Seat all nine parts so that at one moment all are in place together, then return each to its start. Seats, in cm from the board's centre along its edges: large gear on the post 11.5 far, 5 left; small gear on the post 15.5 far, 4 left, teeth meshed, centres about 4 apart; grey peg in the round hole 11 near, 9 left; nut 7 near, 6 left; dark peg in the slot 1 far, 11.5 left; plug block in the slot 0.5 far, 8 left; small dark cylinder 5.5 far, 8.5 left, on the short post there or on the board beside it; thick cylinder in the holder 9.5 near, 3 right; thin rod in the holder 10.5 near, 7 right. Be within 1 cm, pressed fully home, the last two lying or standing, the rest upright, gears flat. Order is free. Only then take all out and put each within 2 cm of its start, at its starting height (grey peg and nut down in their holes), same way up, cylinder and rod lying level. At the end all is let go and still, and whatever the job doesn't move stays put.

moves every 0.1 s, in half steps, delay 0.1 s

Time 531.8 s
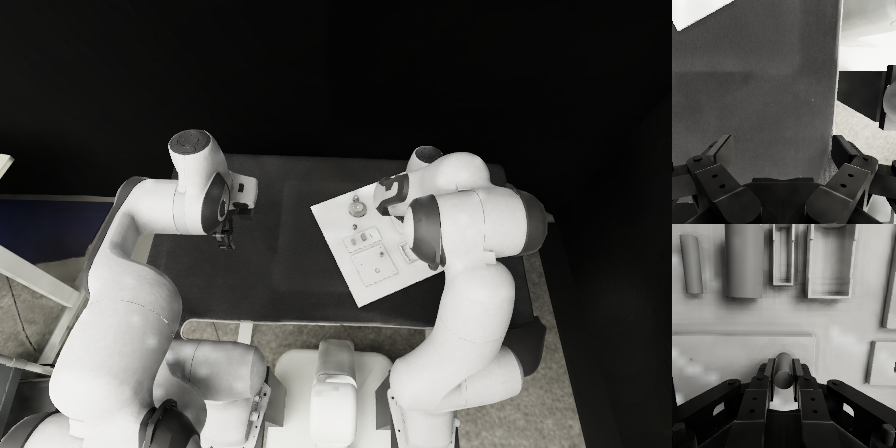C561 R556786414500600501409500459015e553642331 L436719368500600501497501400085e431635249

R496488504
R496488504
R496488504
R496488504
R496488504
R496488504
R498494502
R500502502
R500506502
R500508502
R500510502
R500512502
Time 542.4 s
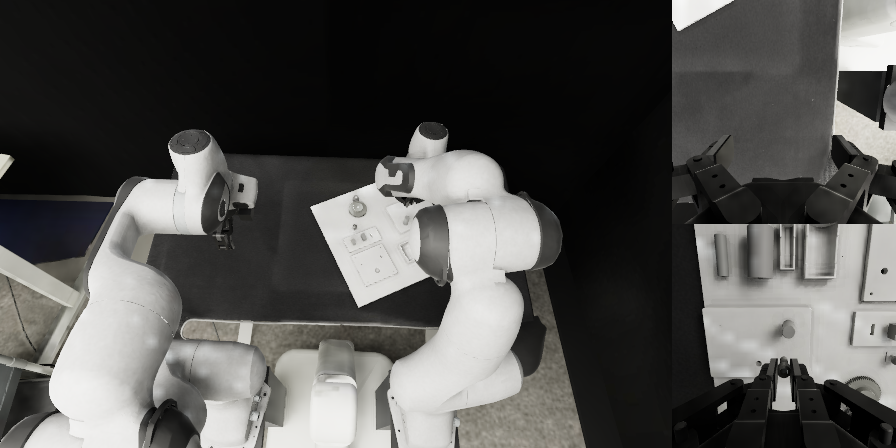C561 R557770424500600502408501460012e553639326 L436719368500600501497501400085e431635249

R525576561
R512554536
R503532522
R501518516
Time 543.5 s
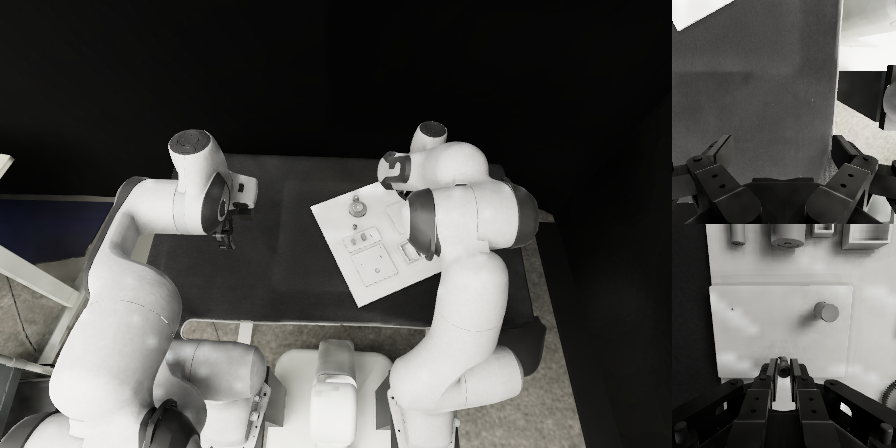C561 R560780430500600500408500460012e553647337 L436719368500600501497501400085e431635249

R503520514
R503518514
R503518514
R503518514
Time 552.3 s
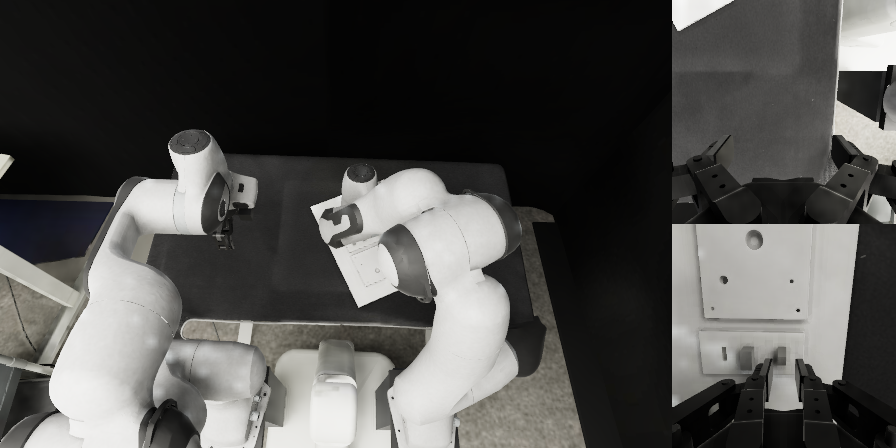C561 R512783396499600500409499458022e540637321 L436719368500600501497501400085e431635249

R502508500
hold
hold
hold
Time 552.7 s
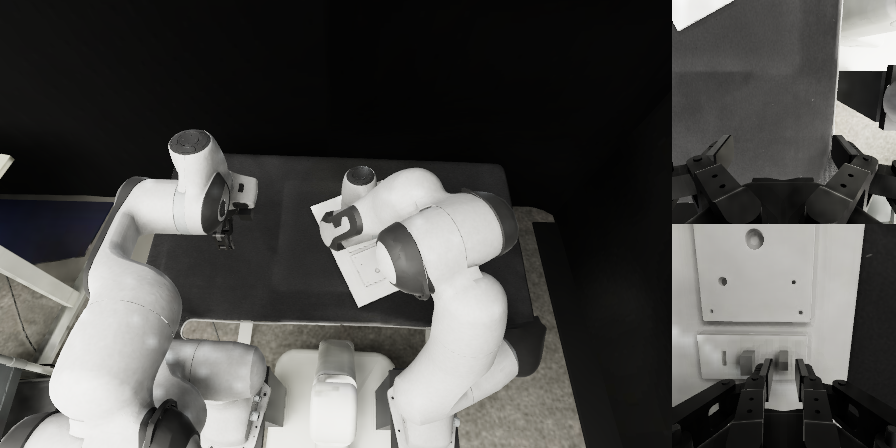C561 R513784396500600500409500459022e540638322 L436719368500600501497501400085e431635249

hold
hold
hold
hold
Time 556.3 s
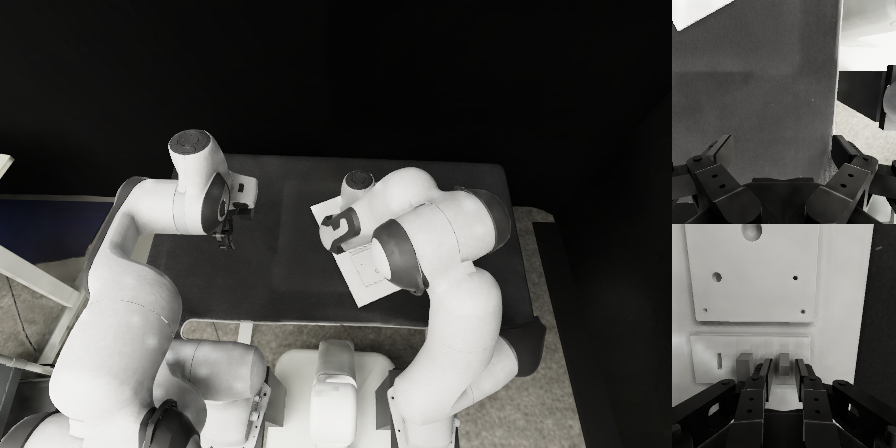C561 R513788397500600501409500459021e538640325 L436719368500600501497501400085e431635249

R502500498498502500479
R500500498498500500492
R500500498500500500491
R500500498500500500491
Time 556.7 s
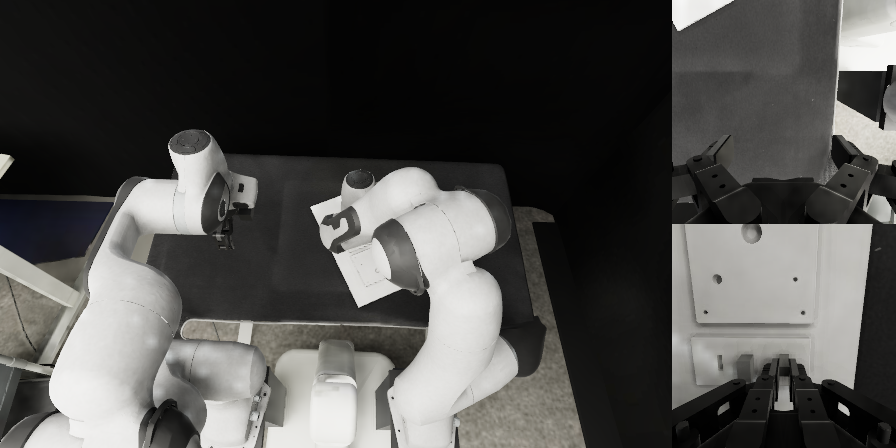C561 R513788396500600500409500460009e539640324 L436719368500600501497501400085e431635249

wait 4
R500480500
R498462500
R496426508
R493392514500502500491
R488394535
R482410549504504500491
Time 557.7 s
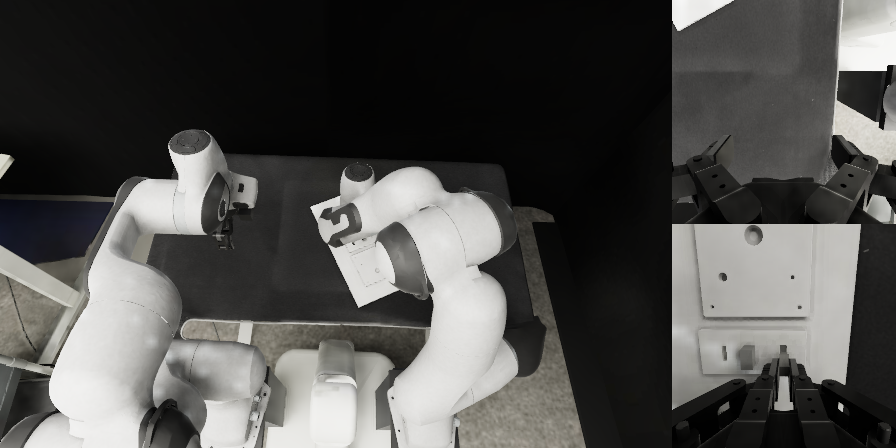C561 R511777399500600499409499459009e540637321 L436719368500600501497501400085e431635249

R479444563504506500491
R477476571502508498491
R475512577502508498491
R474538585500508498491
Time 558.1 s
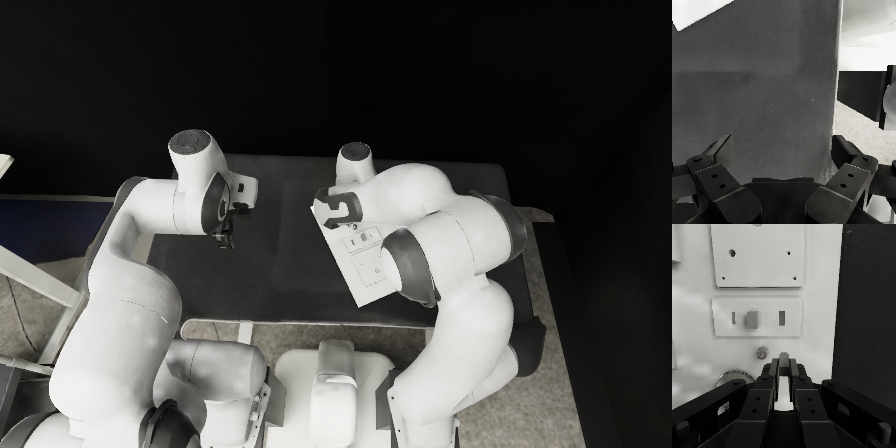C561 R508771407499600500408499461009e540638321 L436719368500600501497501400085e431635249

R474566587500508498491
R474586587500510496491
R479580573500510496491
R483566561502510498491
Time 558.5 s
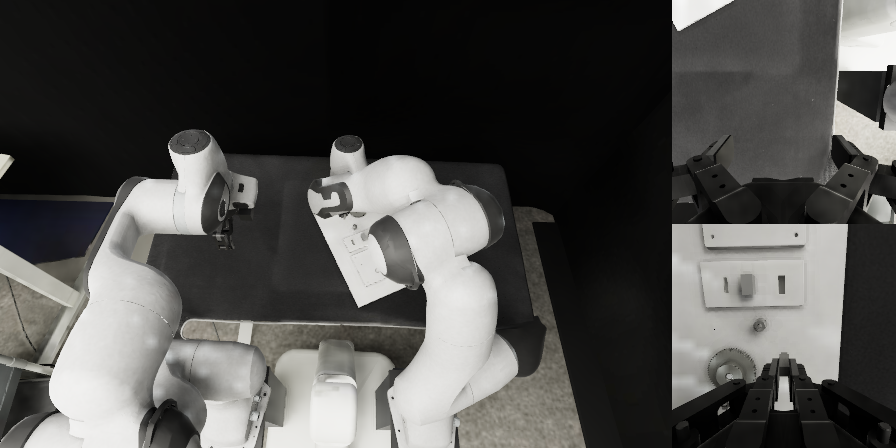C561 R504780416499600499407499463009e536644329 L436719368500600501497501400085e431635249

R490544544504508498491
R493522530504506500491
R497508522504504500491
R499502516506504500491
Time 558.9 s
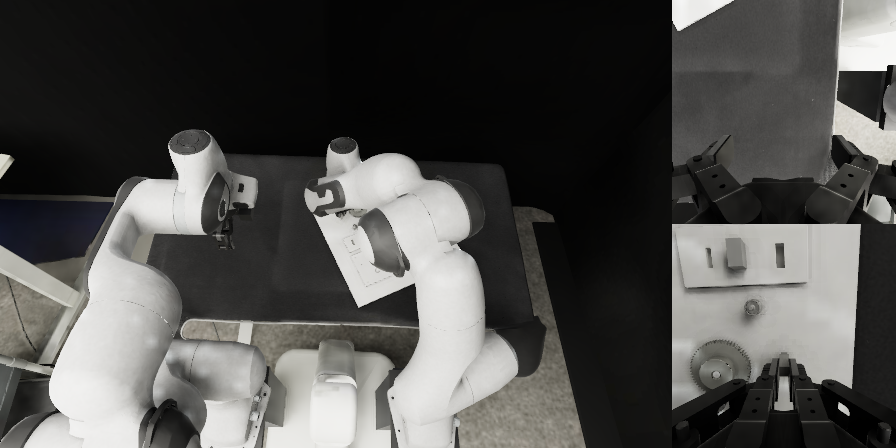C561 R502787420500600498407499464009e534650336 L436719368500600501497501400085e431635249

R501502514506504500491
R501504512506504500491
R503506512504504500491
R503508512
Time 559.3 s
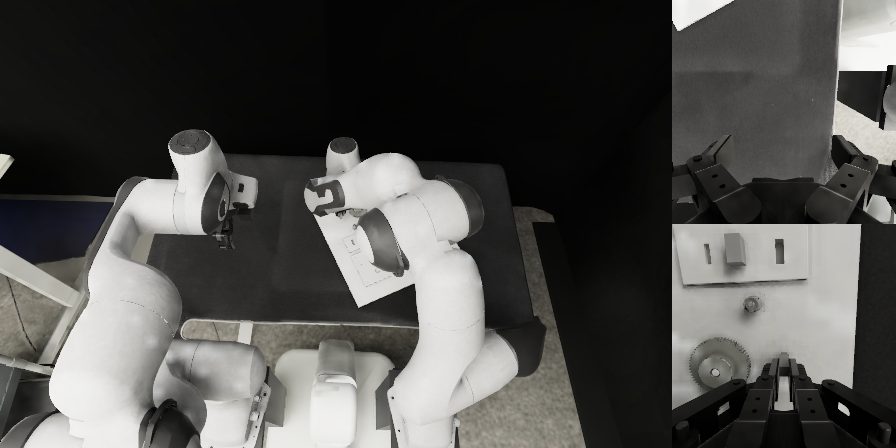C561 R502787420500600498407499464009e533650336 L436719368500600501497501400085e431635249

R503508512
R501508512
R501506512506504500491
R501506514506502500491
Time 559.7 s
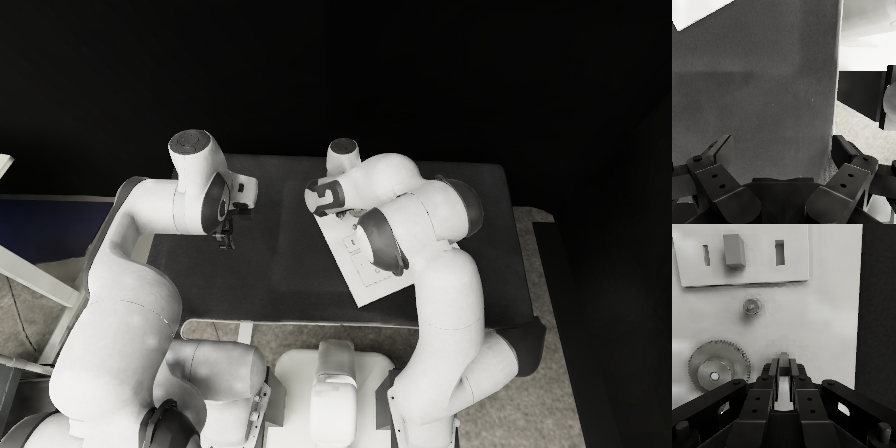C561 R503788420500600498407499465009e533651336 L436719368500600501497501400085e431635249

R499506514506502500491
R501506512
R501504512
R501502512
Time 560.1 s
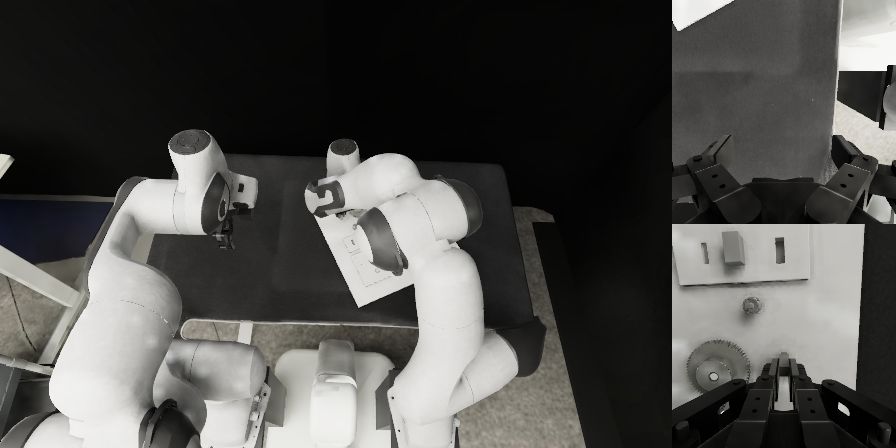C561 R503788420500600498407499465009e533651336 L436719368500600501497501400085e431635249

R501502512
R501502512
R500502510
R500502506
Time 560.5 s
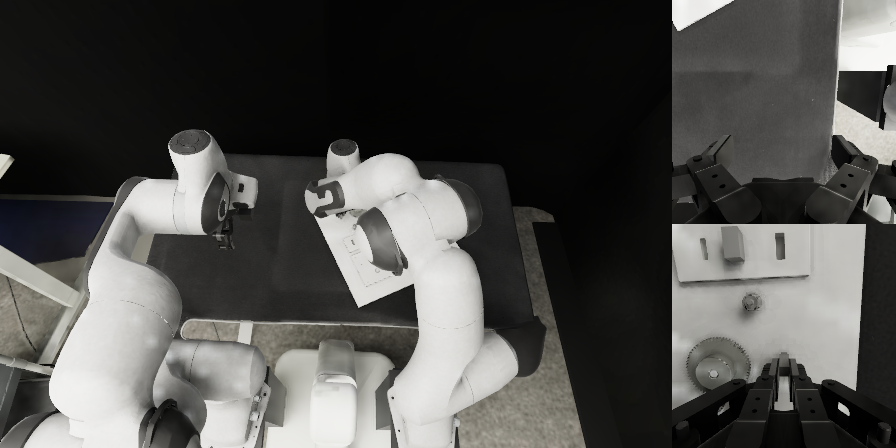C561 R502788421499600500406499465009e533651337 L436719368500600501497501400085e431635249

R502502504
hold
hold
hold
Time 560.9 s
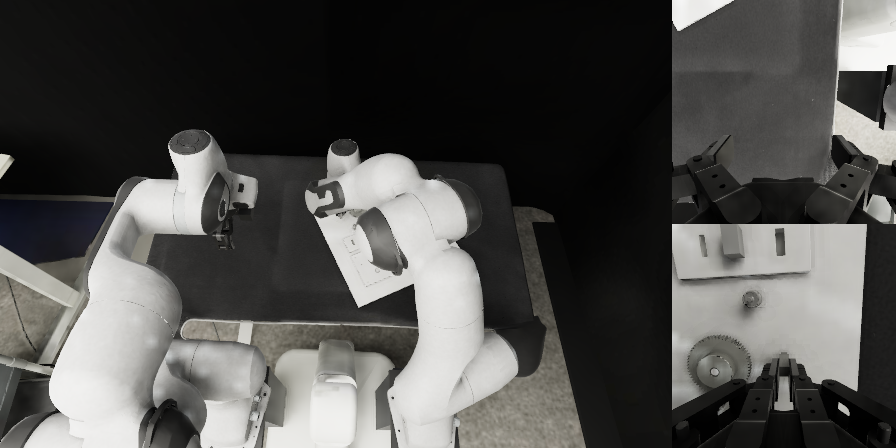C561 R503788422499600501406499466009e533651337 L436719368500600501497501400085e431635249

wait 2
R500502500500500498521
R500502500500500498521
R500502500500500498521
R500500500500500498511
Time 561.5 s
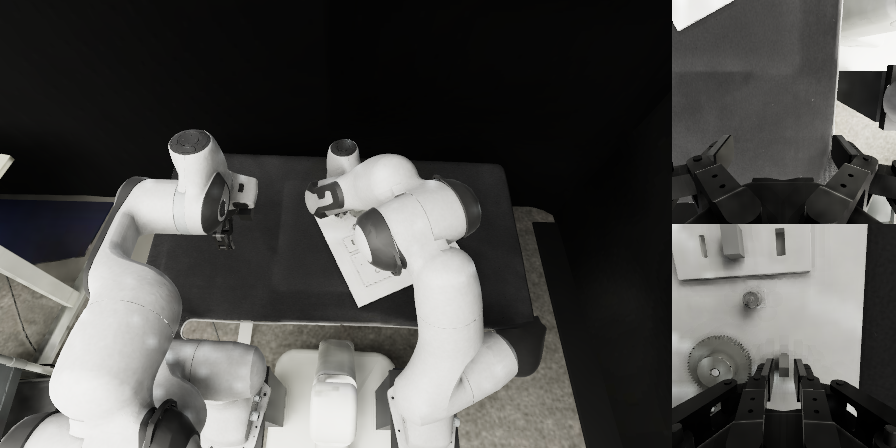C561 R503789422500600500406500466030e533652337 L436719368500600501497501400085e431635249

R500496502
R500494502
R500492500
R500494498
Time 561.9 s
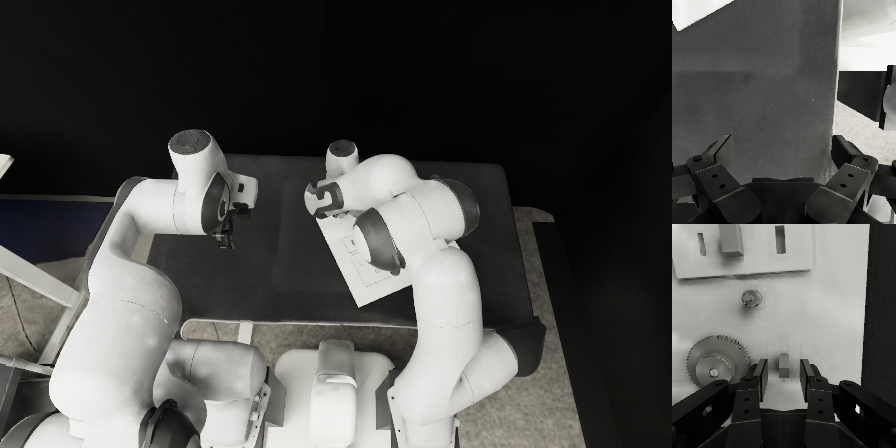C561 R502789422500600501406500466030e532652337 L436719368500600501497501400085e431635249

R502496496
R502496496
R502496496
R502476496
R502456496
R508426490498498500500
R513402481498496500500
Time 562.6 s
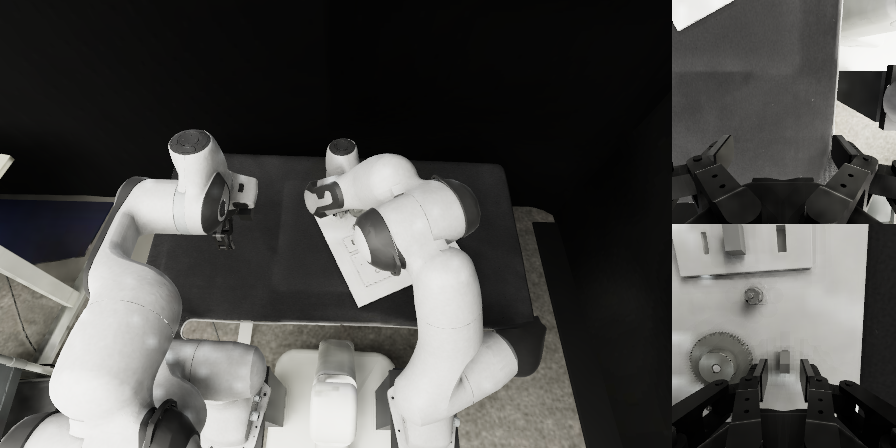C561 R503786423500600501406501466030e533650335 L436719368500600501497501400085e431635249

R547416442498492500512
R582440400498488500512
R581476394498488500511
R570502405496486502500
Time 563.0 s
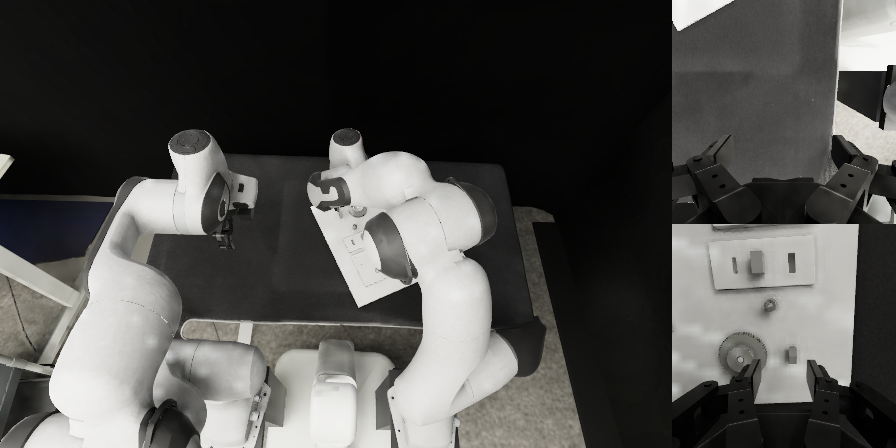C561 R509776417502600500407502464042e537644329 L436719368500600501497501400085e431635249

R541530438500488504500
R520552465500490504500
R509556482502492504500
R504556490500494504500
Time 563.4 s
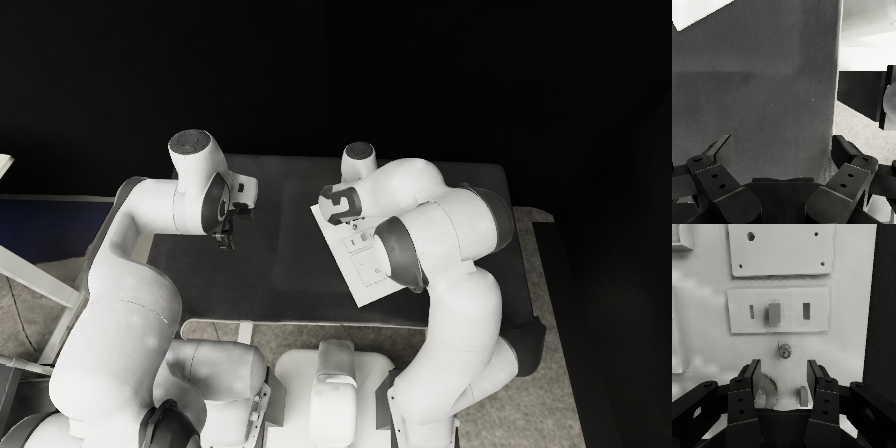C561 R514781409502600500408502462042e539641326 L436719368500600501497501400085e431635249

R500542496500494504500
R498530498500494504500
R496518500500494504500
R496512500500494506500
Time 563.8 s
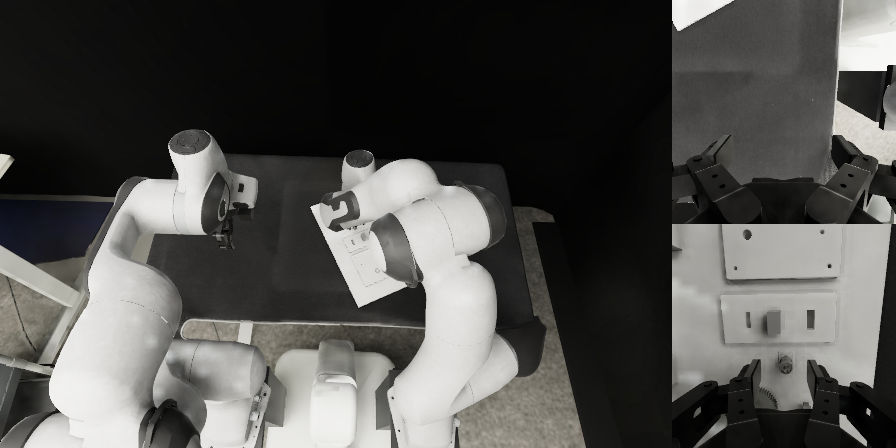C561 R515785409503600499408502462042e538643328 L436719368500600501497501400085e431635249

R496510502502494506500
R496510502502494506500
R496512500500496506500
R498512498500496504500
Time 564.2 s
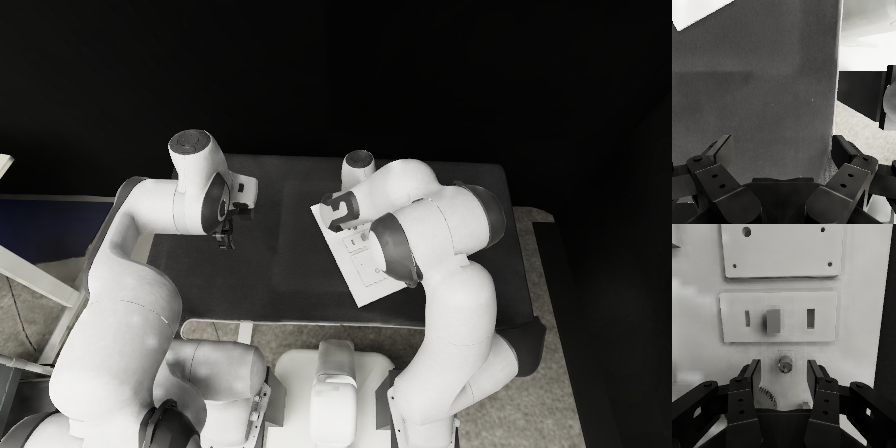C561 R515785409502600500408502461042e538643328 L436719368500600501497501400085e431635249

R498514498500496504500
R498514500500496504500
R498512500500496506500
R498512500500496506500
R498512500500496506500
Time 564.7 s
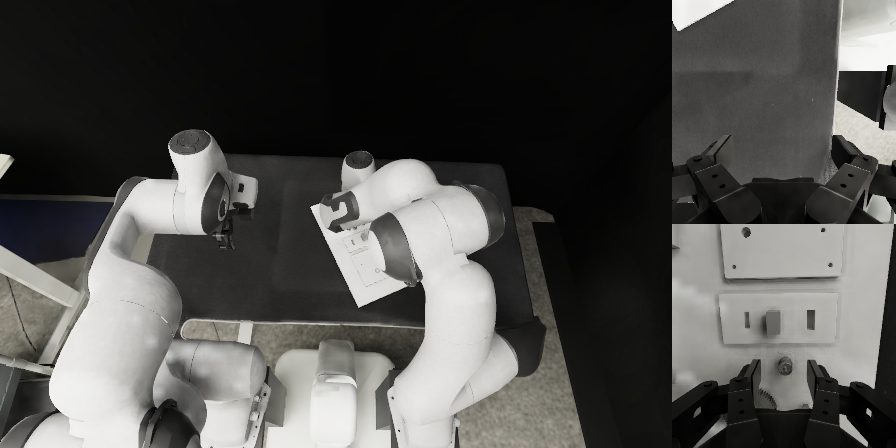C561 R515786409502600500408502461042e538643329 L436719368500600501497501400085e431635249

R498512500500496506500
R498512500
R498510498
R498506498
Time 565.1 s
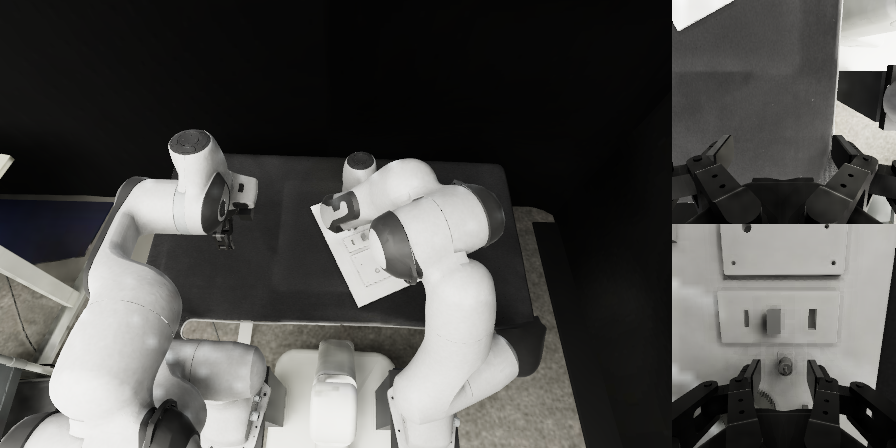C561 R515787409501600500408500460042e538644330 L436719368500600501497501400085e431635249

hold
hold
R498496498
hold
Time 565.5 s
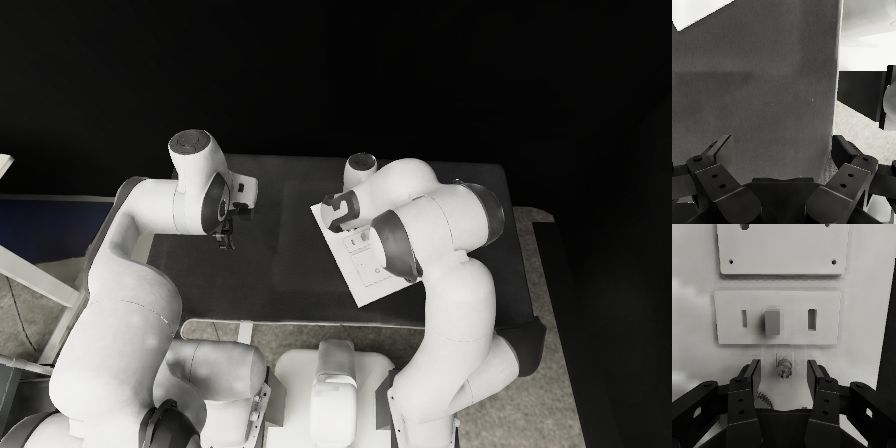C561 R514788409500600500409500460042e538644330 L436719368500600501497501400085e431635249

hold
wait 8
R500498498500500498460
R500498498500500498460
R502500498500500498460
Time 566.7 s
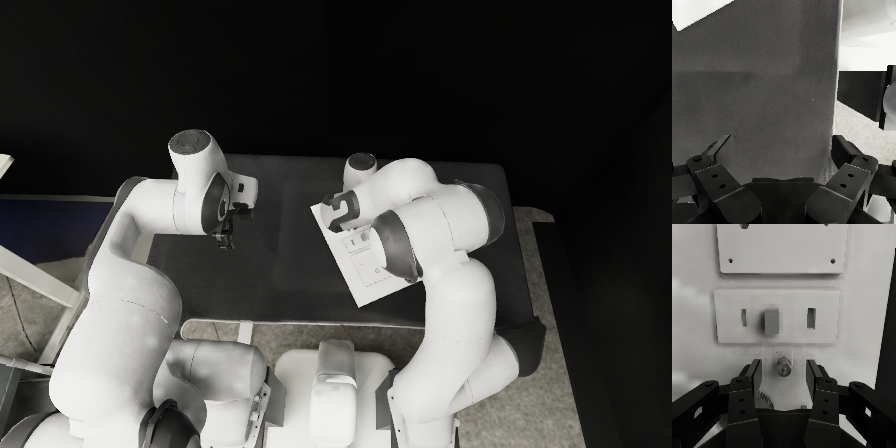C561 R514787409500600500409500460025e538644330 L436719368500600501497501400085e431635249

R502500498500500498475
R502500498500500498489
R502500498500500498488
R502500498500500498488
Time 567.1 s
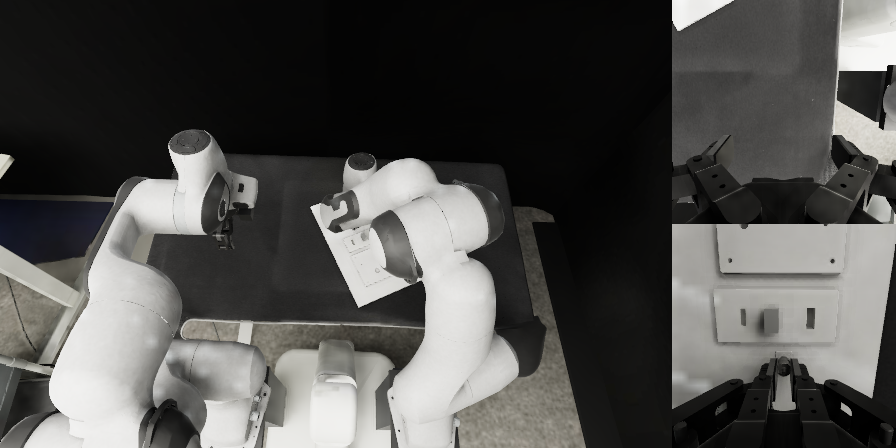C561 R514787409500600500409500459012e538644330 L436719368500600501497501400085e431635249

hold
hold
hold
hold
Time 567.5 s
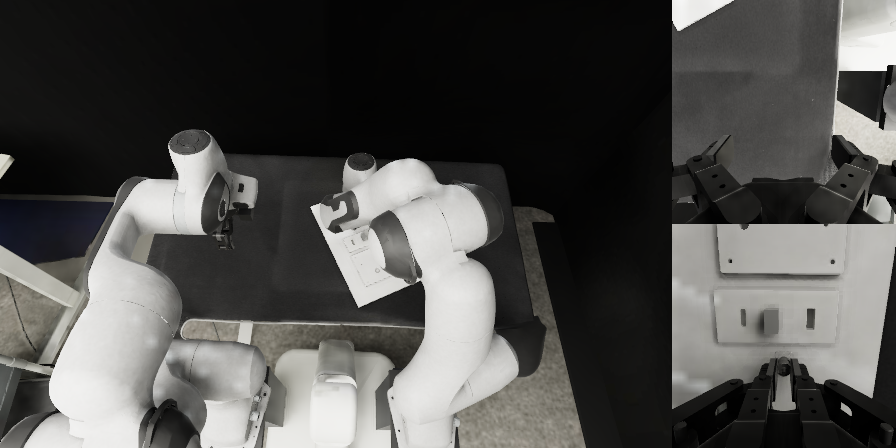C561 R514787409500600500409500459012e538643329 L436719368500600501497501400085e431635249

R502486498
R502472498
R504458500
R506448500
R522460509
R539476514
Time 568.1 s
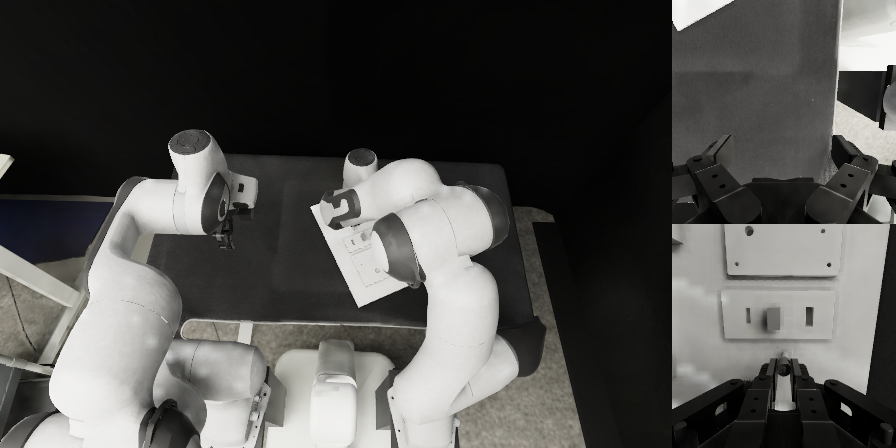C561 R515781410500600500409500459012e539642327 L436719368500600501497501400085e431635249

R559508525
R573536531
R567548531
R553556532
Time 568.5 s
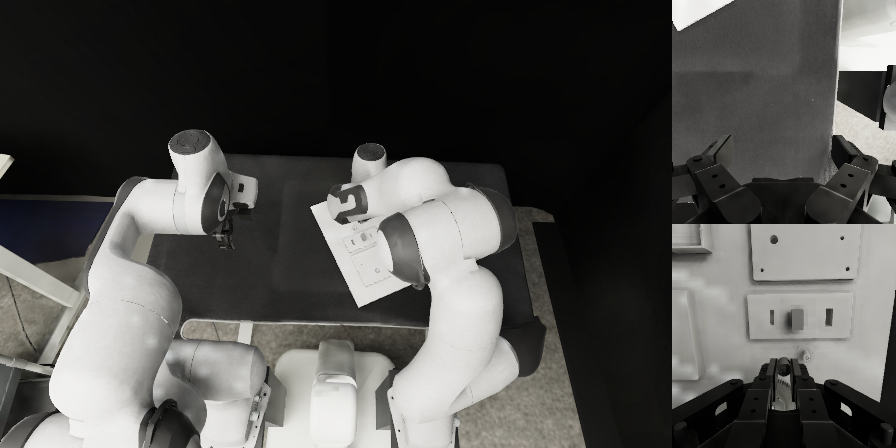C561 R523781411501600499408501461012e541641327 L436719368500600501497501400085e431635249

R527552529
R507544526
R495534524502494504490
R493528526502496504490
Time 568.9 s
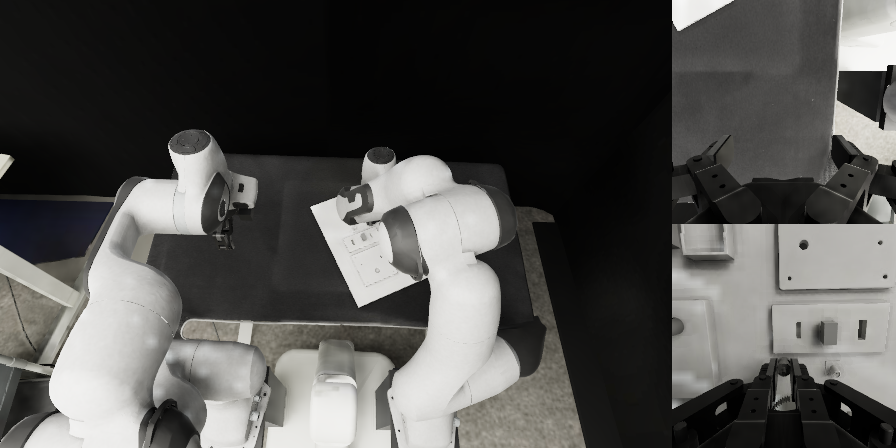C561 R528786412502600499408501461012e542643330 L436719368500600501497501400085e431635249

R491524526502496504490
R491522526
R491522526
R491524526
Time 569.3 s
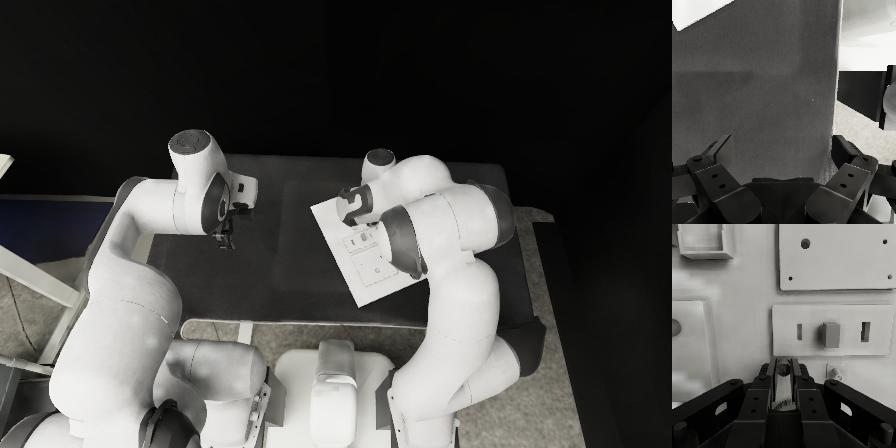C561 R528787412502600499408501461012e542643331 L436719368500600501497501400085e431635249

R491524526502496504490
R491524526502496504490
R491524526502496504490
R491524528502496504490
R491522528502496504490
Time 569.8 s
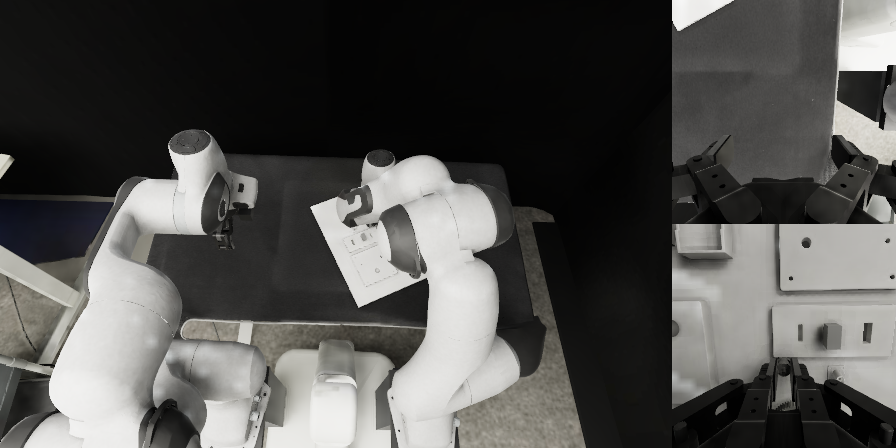C561 R528788412502600499408502461012e542644331 L436719368500600501497501400085e431635249

R491522528502496504490
R491520526502496504490
R491520526502496504490
R491520526502496504490
R491518526502496504490
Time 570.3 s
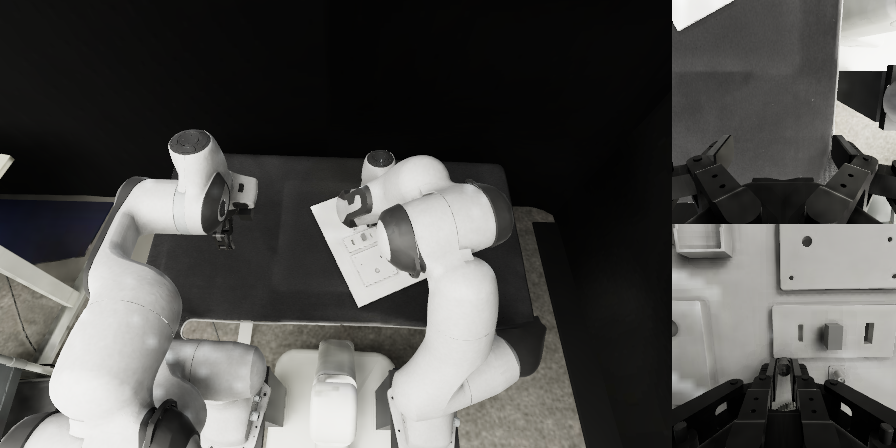C561 R528788412502600499408502461012e542645332 L436719368500600501497501400085e431635249

R491518524
R495516518
R496510510
R498504504
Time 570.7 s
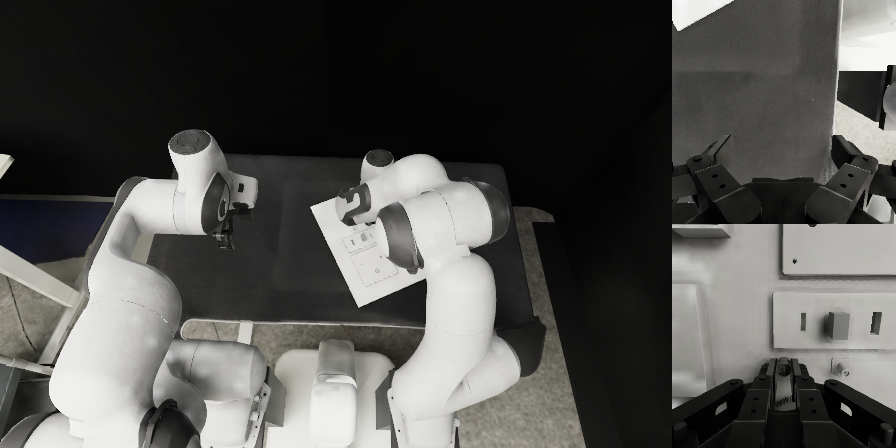C561 R527790415501600500409501459012e541646334 L436719368500600501497501400085e431635249

R500504498
R500504496
R500504496
R500502498
R500500498
R500500498498500500530
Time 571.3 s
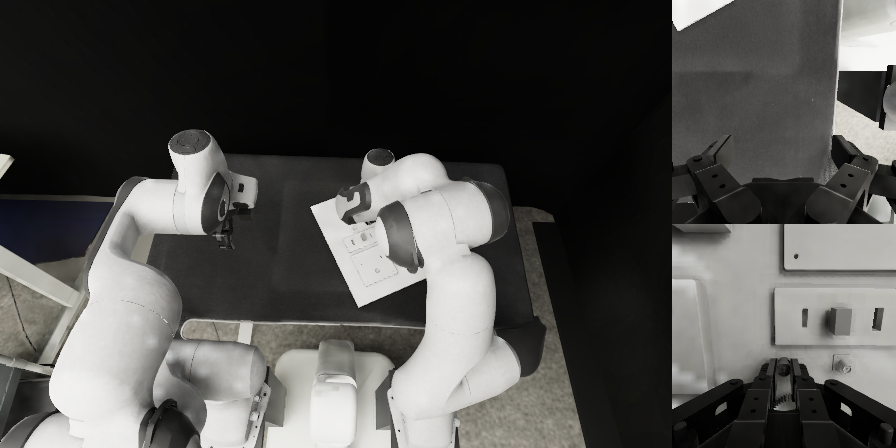C561 R527790415500600500409500460012e541647334 L436719368500600501497501400085e431635249

R500500498498500500530
R500500498498500500530
R502498500498500500519
R502494502500500500506
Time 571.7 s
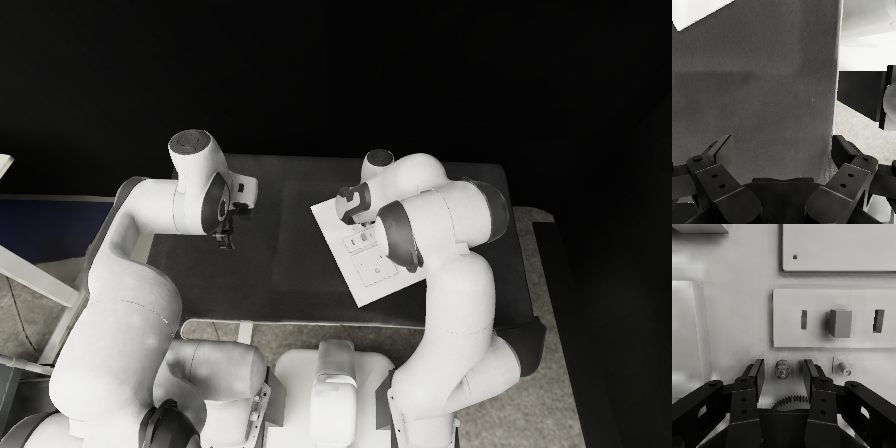C561 R527792415500600499409500460042e541647335 L436719368500600501497501400085e431635249

R500488502
R500488502
R500490498
R500490496
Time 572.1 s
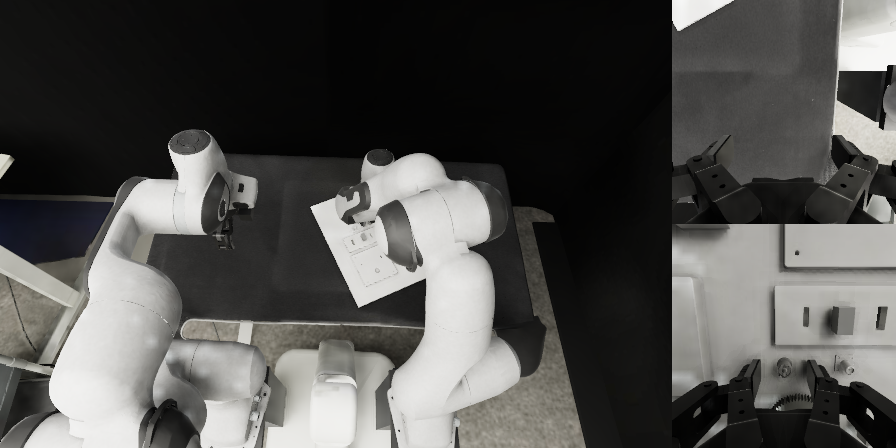C561 R527791416500600500409500460042e541647335 L436719368500600501497501400085e431635249

R502492494
R502492494
R502492494
R502474494
R502458494
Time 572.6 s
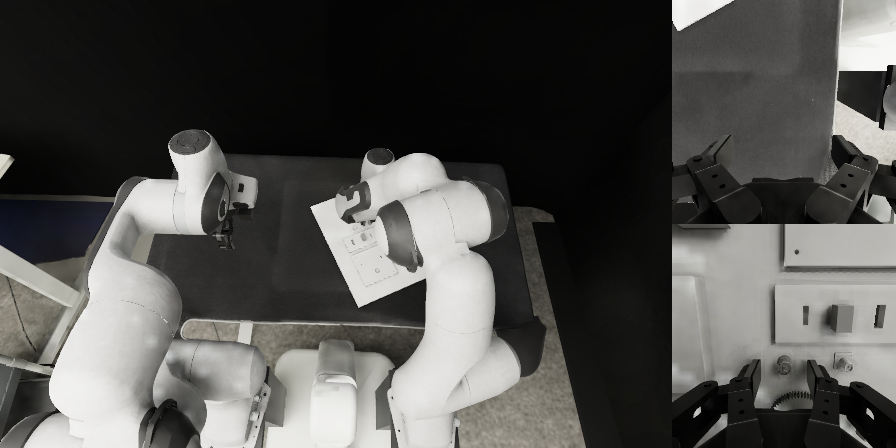C561 R527790416500600500409500460042e542646334 L436719368500600501497501400085e431635249

R502430494
R504408494
R487422445
R471446395
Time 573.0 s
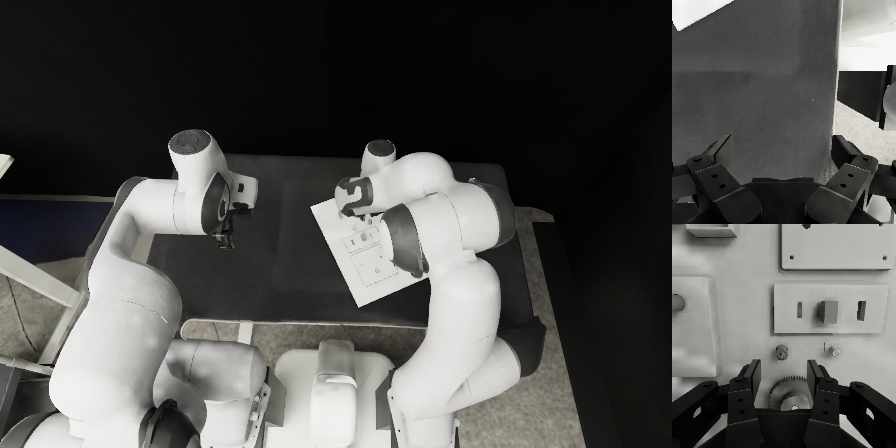C561 R526779416499600499409499460042e543642328 L436719368500600501497501400085e431635249

R471482383
R473506389
R485536429504502496500
R498558464506504496500
